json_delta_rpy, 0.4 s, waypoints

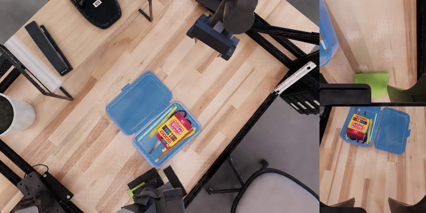R -88 -244 124, -9 53 -84, 99 11 -4, 74. L -237 251 17, -11 3 -99, -94 31 12, 74. Camera -113 19 723, 3 -5 -100, -76 -64 1

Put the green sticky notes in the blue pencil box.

{"right": {"position": {"x": 5.7, "y": -8.6, "z": -6.8}, "rotation": {"roll": 0.1, "pitch": -1.6, "yaw": 0.3}}, "left": {"position": {"x": -1.6, "y": -1.2, "z": 1.0}, "rotation": {"roll": -0.1, "pitch": 0.3, "yaw": -0.6}}}
